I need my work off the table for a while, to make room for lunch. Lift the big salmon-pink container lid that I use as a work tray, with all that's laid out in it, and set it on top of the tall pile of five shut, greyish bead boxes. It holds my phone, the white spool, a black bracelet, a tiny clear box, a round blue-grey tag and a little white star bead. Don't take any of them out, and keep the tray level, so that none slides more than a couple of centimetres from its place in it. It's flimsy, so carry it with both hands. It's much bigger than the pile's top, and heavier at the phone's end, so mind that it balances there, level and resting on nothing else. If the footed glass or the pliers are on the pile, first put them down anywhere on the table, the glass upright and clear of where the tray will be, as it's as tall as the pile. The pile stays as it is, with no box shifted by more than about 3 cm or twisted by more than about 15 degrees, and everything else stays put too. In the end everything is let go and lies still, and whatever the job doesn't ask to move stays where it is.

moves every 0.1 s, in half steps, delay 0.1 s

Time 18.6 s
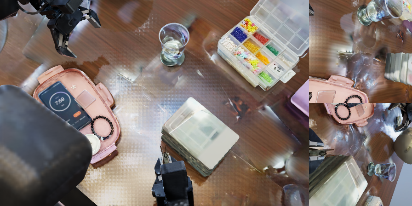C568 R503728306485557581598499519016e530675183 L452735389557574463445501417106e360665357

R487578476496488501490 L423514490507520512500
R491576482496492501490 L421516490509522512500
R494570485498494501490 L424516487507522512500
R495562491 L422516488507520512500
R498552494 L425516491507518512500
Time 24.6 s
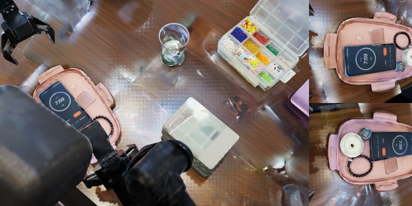C568 R467741310474588539583500556107e526699237 L415741384527588461417500444106e348652353

R507502504
R502502501
hold
hold
R496518507 L507518494
R492534515 L513534486
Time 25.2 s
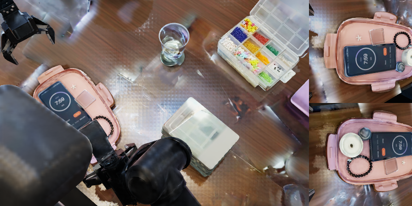C568 R466742311474588539583499556107e529698239 L415741384527588461417500444106e348653353

R489544513e524480520 L520544480
R491540513e525480524 L518540483
R499536513 L515534488
R497528511 L512528491
R494522508 L511522493
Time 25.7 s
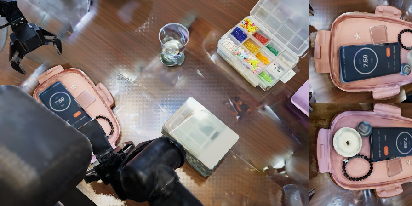C568 R465750315474588539583499556107e532695242 L418750381526588461417500444106e350658353

R493516506e508490514 L509518494
R495512505e510490516 L509514494
R500512506 L507512494
R499510504 L507510496
R495508503 L505510497
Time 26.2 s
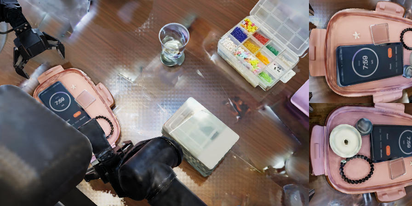C568 R464754316474588539583499556107e533694245 L420754380526588461417500444106e352661353

R495508505 L507512496
R497508505 L505510497
R496504501501498502460 L506506498500498500460
R498502501501498502460 L504502499500498500460
R500500500500500500460 L504502499500500500460
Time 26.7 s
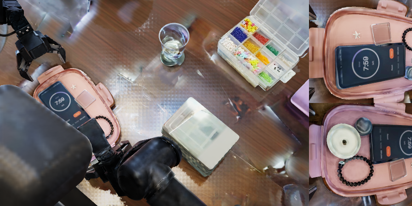C568 R463756317473588539582500557090e533694245 L420756379526588461418500443088e352662353

R500500500499500498475 L503500497500500500477
R498498501500500500475 L502504493499500498484
R499498502500500500475 L506504490498502499491
L508506490498500499494
L507506488498500499495
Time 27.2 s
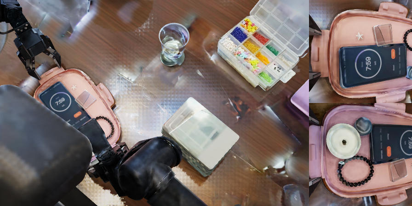C568 R463756317474588539582500557081e533694245 L420755381526589462418500443059e352661353

L507508488
L507508488
L507508488498500499506
L507508488
L507508488
L507508488
L507508488
L507508488
L507508488
L507508488
L507508488498500499540
L507508488498500499540
L503506489498502501538
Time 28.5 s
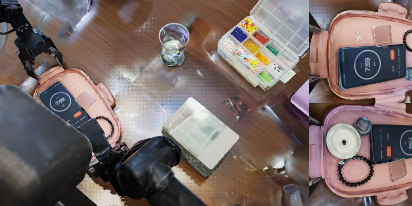C568 R463756317474588539582500557081e533694246 L420755380527588462418500443078e352661353

L504500499500500500518
L504498499500500500507
hold
hold
hold
